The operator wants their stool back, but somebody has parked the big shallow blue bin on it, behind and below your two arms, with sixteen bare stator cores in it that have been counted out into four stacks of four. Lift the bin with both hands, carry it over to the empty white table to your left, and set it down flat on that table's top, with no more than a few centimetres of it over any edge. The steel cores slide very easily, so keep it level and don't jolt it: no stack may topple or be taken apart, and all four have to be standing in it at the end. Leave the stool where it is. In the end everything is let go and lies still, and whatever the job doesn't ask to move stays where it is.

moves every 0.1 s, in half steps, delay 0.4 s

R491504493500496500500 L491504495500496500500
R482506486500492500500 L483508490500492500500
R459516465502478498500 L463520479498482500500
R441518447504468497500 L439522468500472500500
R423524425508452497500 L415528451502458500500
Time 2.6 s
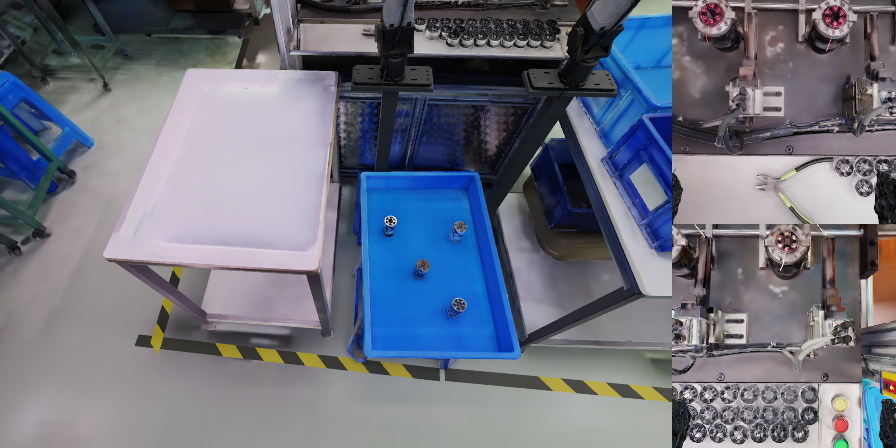C560 R642582509511589544599495484094 L527574517504590544600500491094

R414526419512444496500 L401534441502448500500
R412538415514436496500 L396544435500442500500
R412542419513432494500 L395548435500440500500
R417544424515432494500 L394548433500438500500
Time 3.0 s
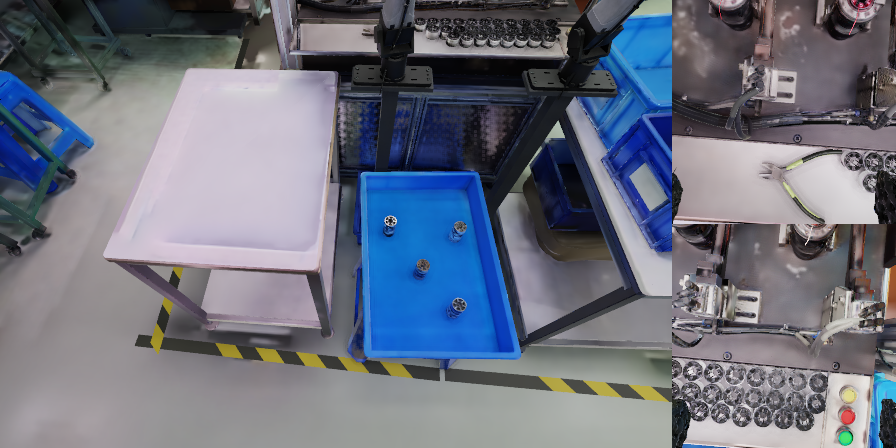C560 R635587503507591541600494497094 L520579514501592540600499501094

R420540430516432496500 L396546431500436500500
R425540433518434496500 L398544429502436502500
R425536435520434497500 L401542424502434502500
R425534433520434499500 L402540418502434502500
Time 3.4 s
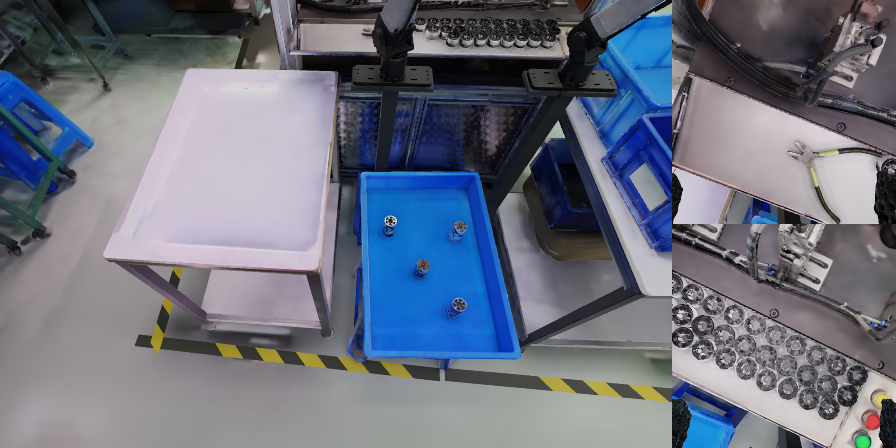C560 R619595488492590542594492534094 L503588501490593534595498532094

R424530431520434501500 L404538414501434504500
R424526427521434503500 L409538405501434504500
R423526424521432505500 L412540397500434502500
R424524417521434507500 L416542388500432502500
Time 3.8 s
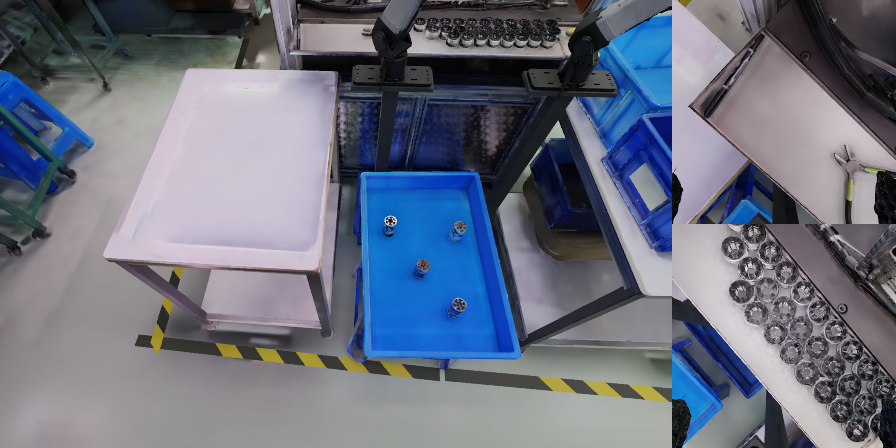C560 R605605475479590539572487568094 L487598488482595526577497564094

R426524411521434509500 L420544382500432502500
R426522401520434511500 L430544372500432502500
R429526394520434511500 L438542365499430504500
R436528385520434511491 L452540355499430506491
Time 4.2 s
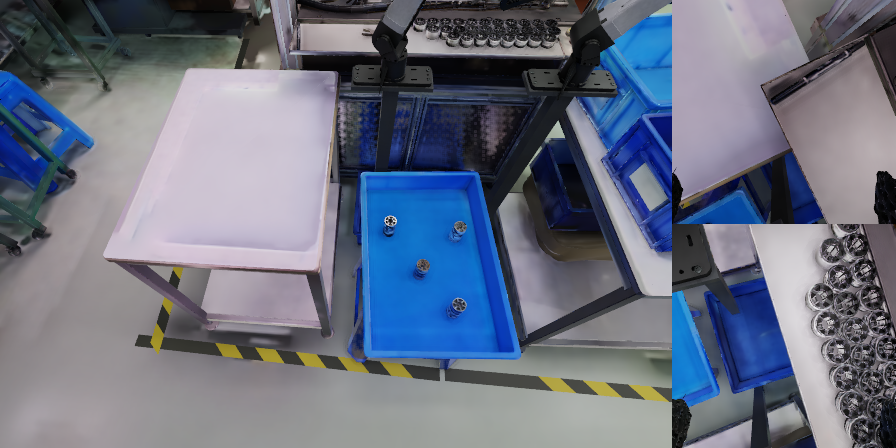C560 R592612461466588532539482590094 L473605471475595517548497588094

R441530379518432514491 L461540348499428508491
R449532372516434516489 L479538339497428510489
R456534367517434518493 L490538336497428510494
R467536361515434520490 L508536333496428513490
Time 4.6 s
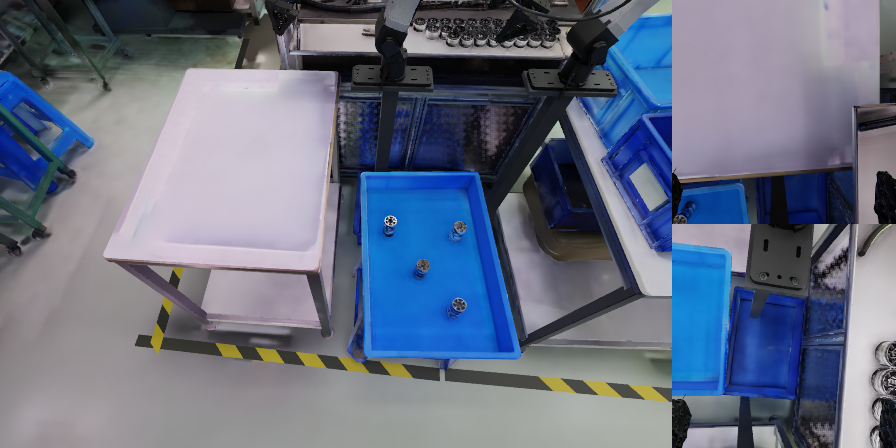C560 R580618442454586522501476597092 L464613449471596506511497599092

R477538358513436522493 L518534332494428513493
R487540358509438525490 L534536334492430515490
R495542355507438525493 L544536335490430515494
R503546358505440526492 L557540339488432516492
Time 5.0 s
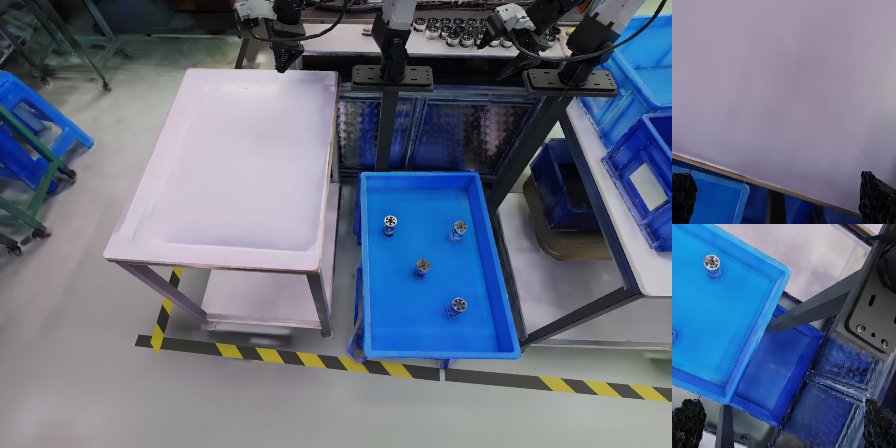C560 R574626419447585509464469588078 L463620422469595494471497596078

R509548358503442526495 L564540342486434516495
R520552362501444526500 L572546345484436516495
R524556364499446526500 L576548347482438515500
R531562371498450527500 L581558354480442515500
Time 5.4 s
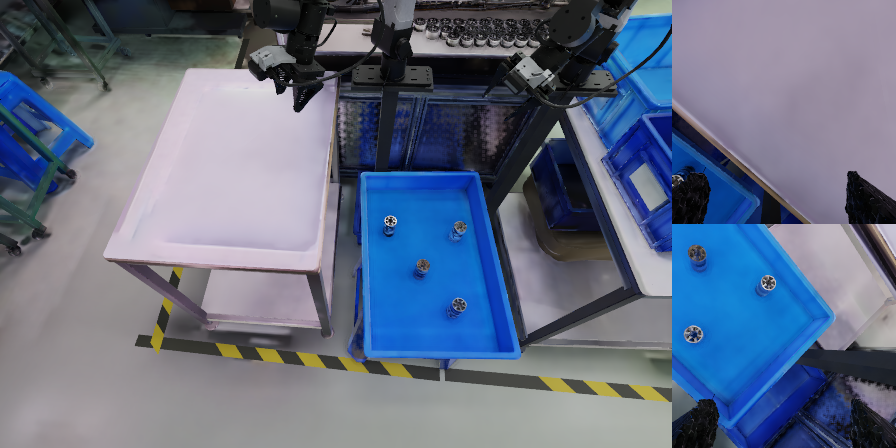C560 R574636395443582493436462567065 L472628397470593480437497577066

R534566374496454527500 L582564358478444513500
R537576384493458525500 L583578368476448513500
R537580388491462523500 L582586372475452511500
R538592404489466522500 L578600387473458512500
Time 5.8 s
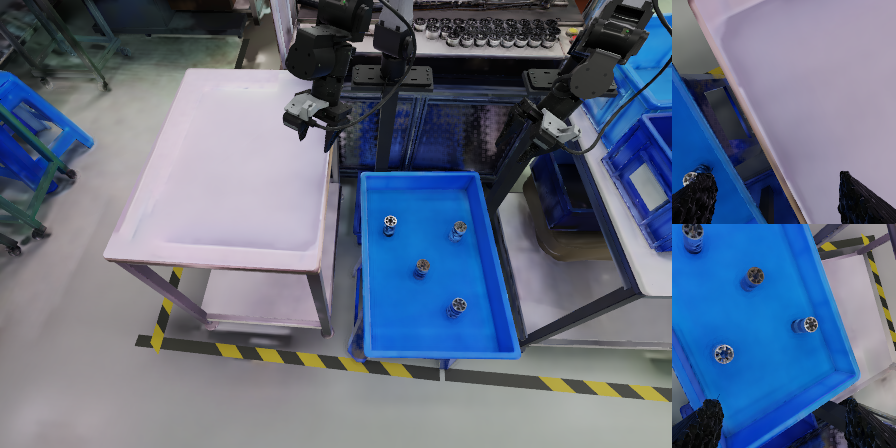C560 R580649373444580479421455541062 L487638375476591467414496551060

R536596410487470522500 L573608397473462510500
R530600423483476520500 L562620421473468508500
R527602430480482519500 L552626437473472508500
R516596441476488517500 L539626462473478506500
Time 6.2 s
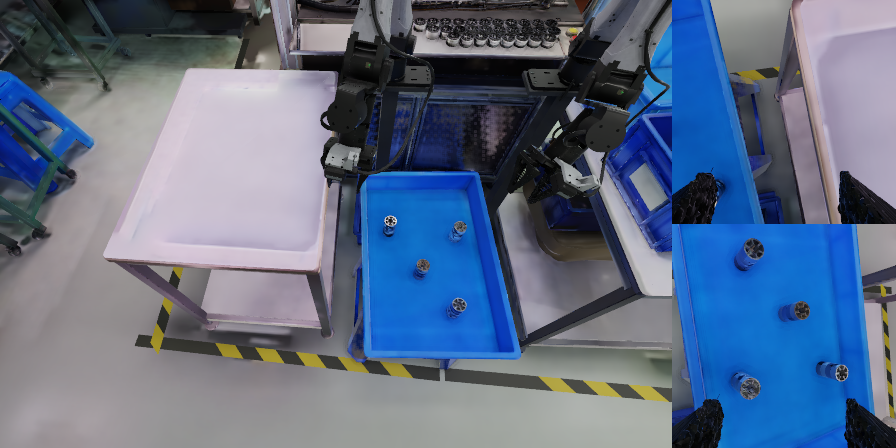C560 R590667357447578469415450518062 L502655359484589458404495526060

R514594452476492515500 L532622480473482506500
R508574467478496513500 L523594491472488504500
R505560477479498511500 L517572494474490503500
R499530478479500511500 L512536484474492503500
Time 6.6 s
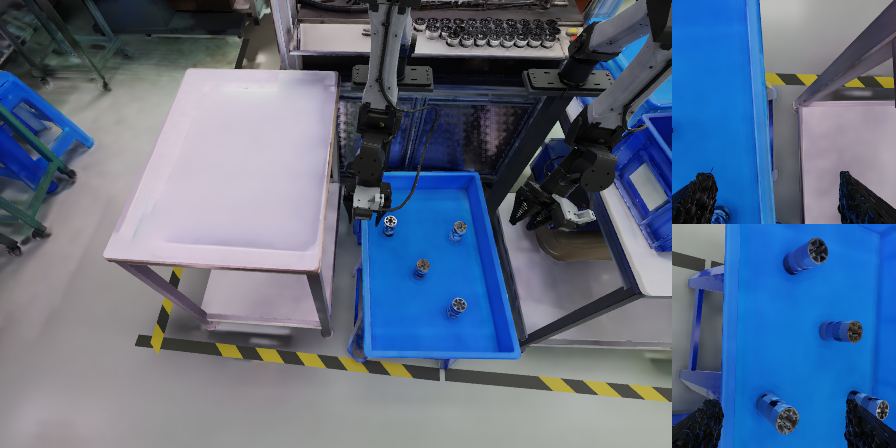C560 R598690351449578464415447504062 L512681353490588454401494511060

R495516478481500511500 L510516481476492503500
R495500478485502508500 L507498475480492503500
R495492478487502508500 L507492475484494502500
R496490482491502507500 L507492479490494501500
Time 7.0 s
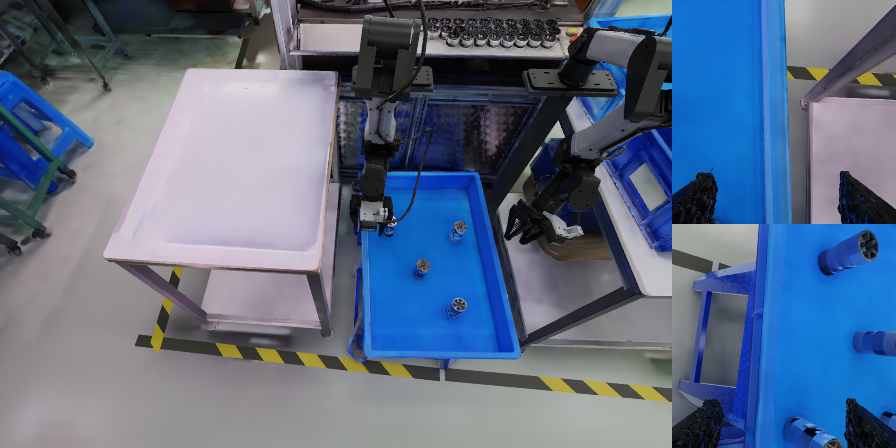C560 R601707351449576459417445502062 L516702358491587451400494507060

R496494486493502505500 L508496485492494501500
R494496489495502505500 L509498489494494501500
R494496489495502505500 L509498489496494501500
R497496492497502504500 L507500493
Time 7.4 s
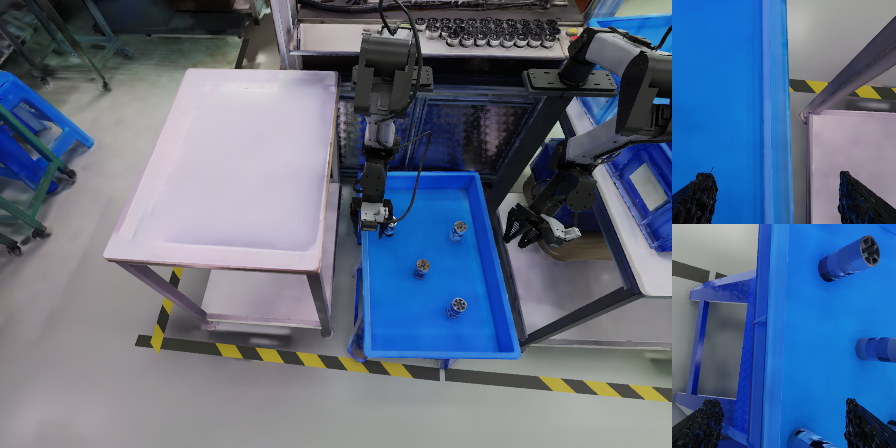C560 R601708350448573456417444505062 L516703357491583446400493507060

L505500493
L503502496
hold
hold
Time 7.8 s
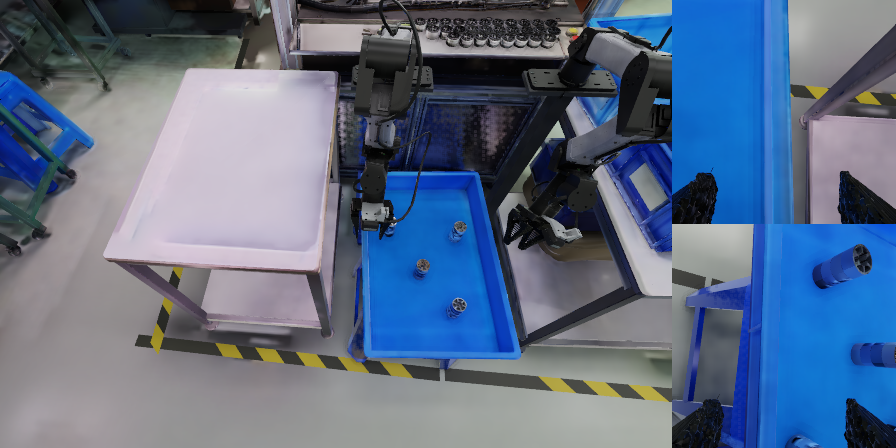C560 R601708348447571455418443506062 L516703357491582444400493506060

hold
hold
hold
R498508500 L498506502
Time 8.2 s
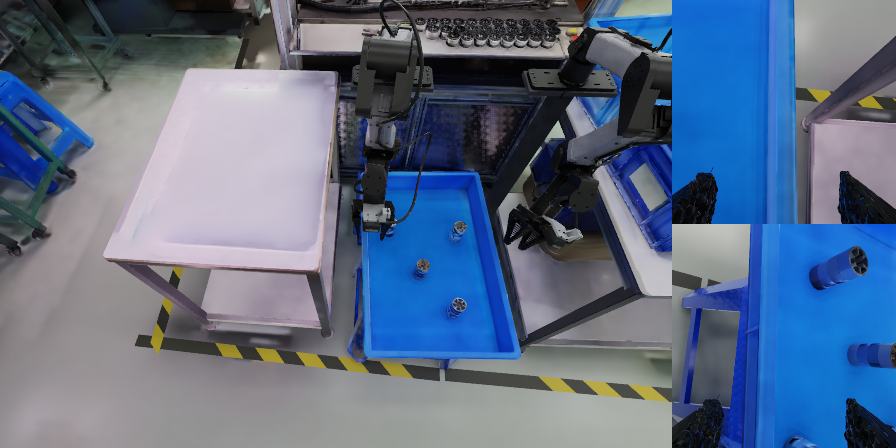C560 R601707348446571455419442507062 L517703356492582443400493504060

R496514499 L496512503
R490532497500500498495 L493530505
R485544496498500498495 L489544506
R477560495498500498492 L485562508498500500491
R469568498500498498494 L483570508498500500491
R465564497500496498494 L480564505498502500493
R469556496500494498500 L482556500
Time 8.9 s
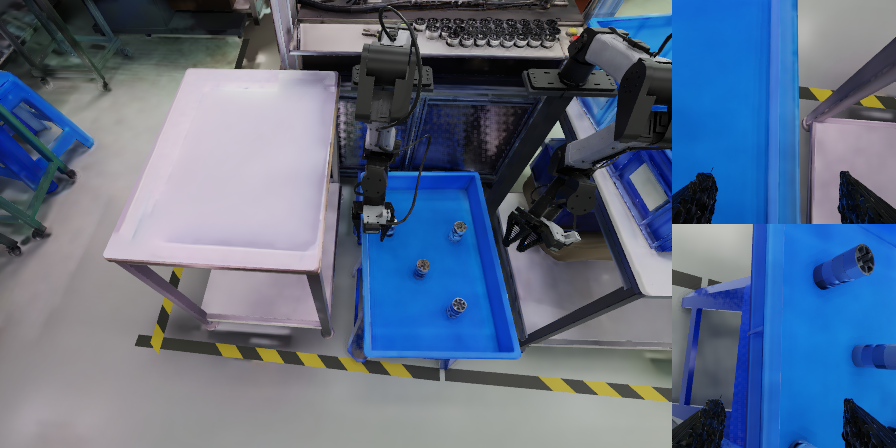C560 R600711347445570454419442507058 L517706356492582444400493503060

R479538495498492498500 L485534494
R489524493497492496500 L487522496
R497510494499492496460 L488510502498502500460
R499504492499492496460 L488502502498502500460
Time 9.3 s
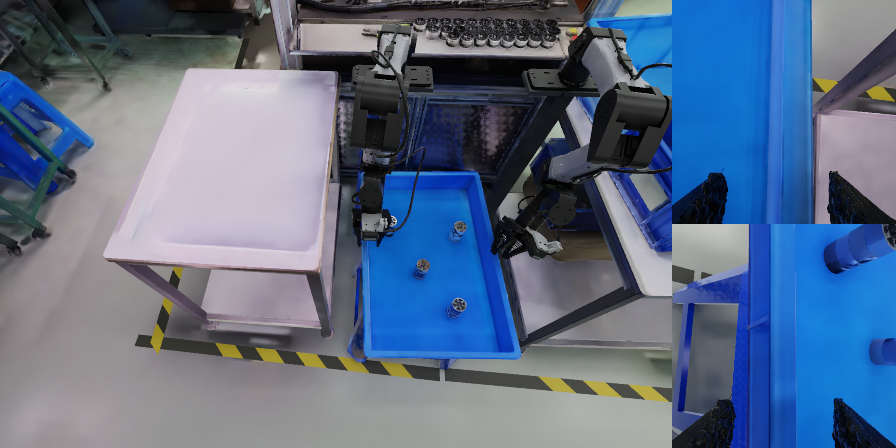C560 R595722348444570456420441509050 L517719358493583445400493502050

R499502494499494496471 L492500503498502498471
R501502494499494496486 L497502504500500500480
R501502494499494496486 L497502504500500502480
R501502494499494496486 L497502504500500502480
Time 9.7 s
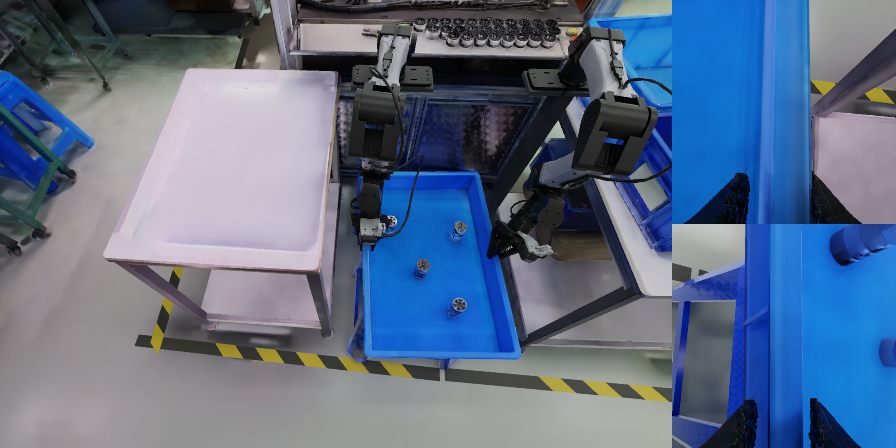C560 R593726348444570456420441509021 L515722357492582443400493503025

R501498494499494496490 L497498504
R501496494499494496490 L497496504
R501486494499494496490 L497488504
R501476496499494496490 L496480503
R501464494499494496490 L496472501
R501452490497494496490 L498462500
R498446484497494496490 L495458495
R494440473494496497490 L490452487
R488438459488496498490 L487452478495502505490
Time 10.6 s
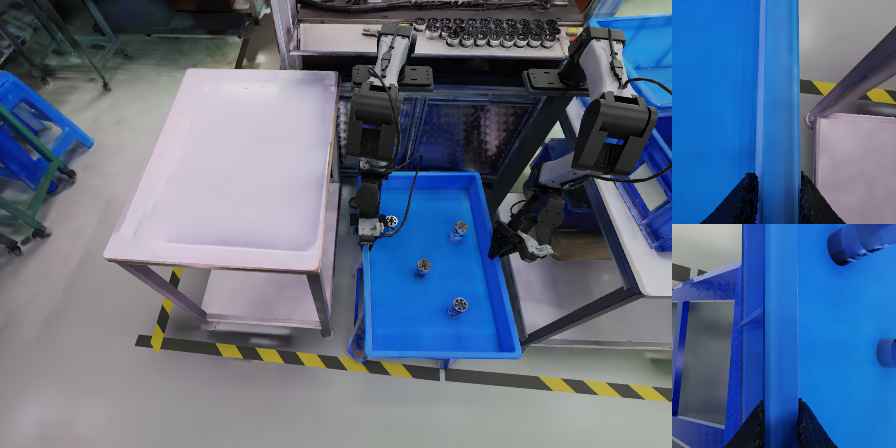C560 R593726348444570456420441509015 L515722357493582443400494503021

R488438453486496500490 L486452472493500507490
R487442449484496500490 L486454468491500507490
R487444449484496500490 L484454468491502507490
R487444447484496500490 L483456466491502507490
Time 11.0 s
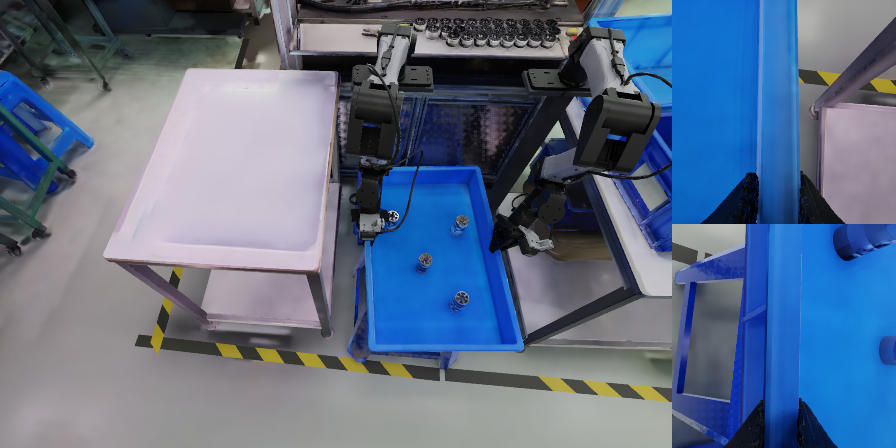C560 R595725353445573459419441505015 L516722361495584446400496503020

R487444447484496500490 L483456466491502507490
R485444448482496500490 L485458466489500508490
R487446445480496501490 L485460464487500506490
R487452445480496501490 L485464462485500508490
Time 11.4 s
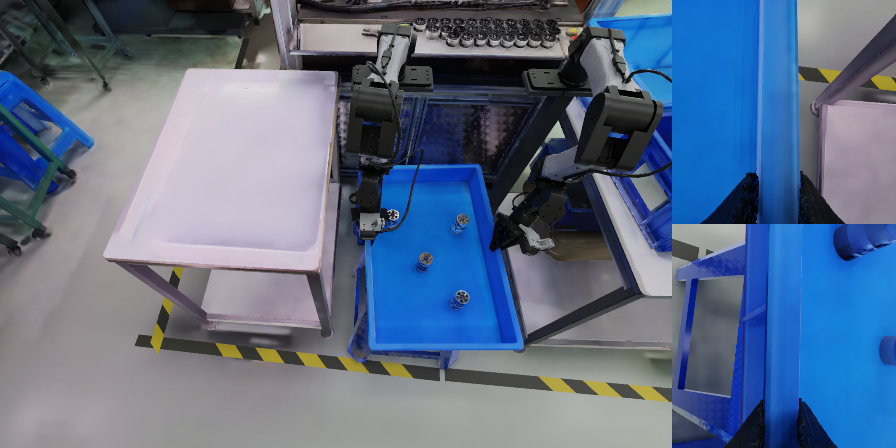C560 R595725354445574460419442504015 L516721362495584446400496503020

R488456443478496501490 L486468457483500508490
R491460445478496501490 L487472459483500508490
R492468455482496502490 L490478467485500506490
R495476464484498504490 L493486479491500505490
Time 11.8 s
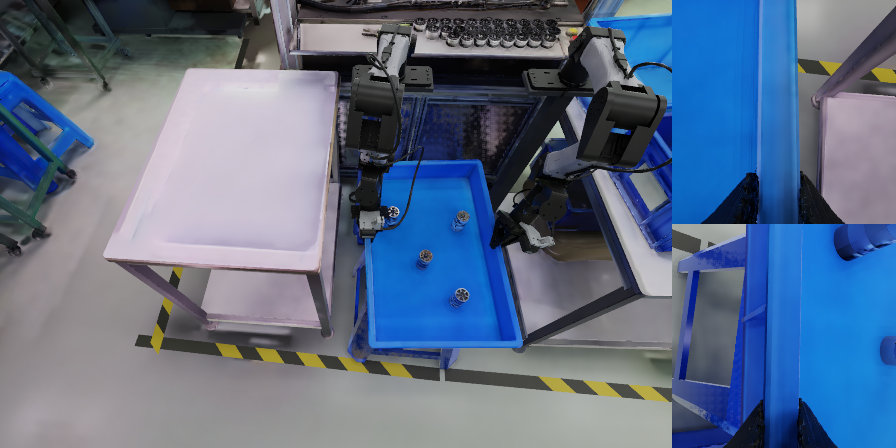C560 R595723355446575462418442502015 L516720363496586449400497503020

R496480472488498504490 L494490485493498507490
R497484476491498505490 L494494489495498507490
R497486478491498505490 L495496491497498506490
R497486480492498503490 L495496493497498506490
